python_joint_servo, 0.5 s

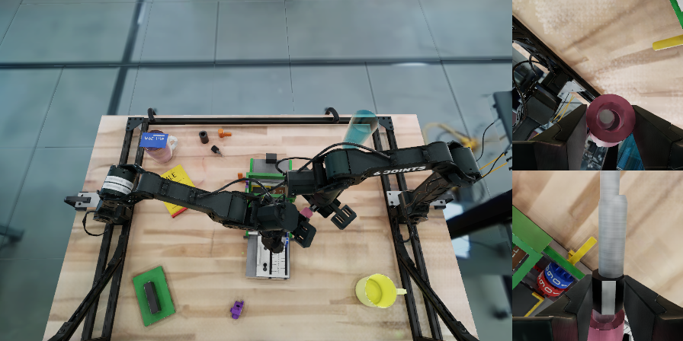R joints 3 97 84 -77 -1 141, -15 -152 159, -2 2 -100, -76 -65 0, 20. L joints -11 122 97 -19 -18 125, -44 -113 155, 19 -74 -64, 65 58 -48, 30. Camera -262 10 937, 42 0 -91, 0 -100 -1
right.servo_j([0.060, 1.700, 1.474, -1.350, -0.014, 2.467])
right.gripper.move(0.020)
left.servo_j([-0.194, 2.133, 1.698, -0.333, -0.314, 2.176])
left.gripper.move(0.030)

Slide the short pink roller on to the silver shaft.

right.servo_j([0.060, 1.700, 1.474, -1.351, -0.014, 2.467])
right.gripper.move(0.000)
left.servo_j([-0.180, 2.161, 1.735, -0.335, -0.309, 2.192])
left.gripper.move(0.000)
